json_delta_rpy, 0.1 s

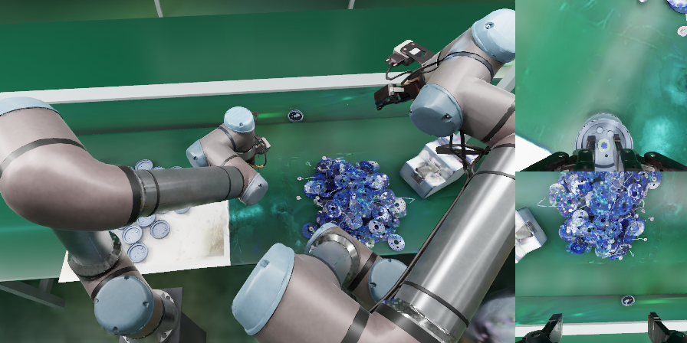R 377 -357 410, 46 4 -88, -1 100 4, 88. L 397 27 59, 0 0 -100, -90 -44 0, 21. Camera -156 14 945, 56 -3 -83, -6 -100 0

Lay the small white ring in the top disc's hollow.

{"left": {"position": {"x": -0.6, "y": 1.4, "z": 21.4}, "grip": 0.69}}
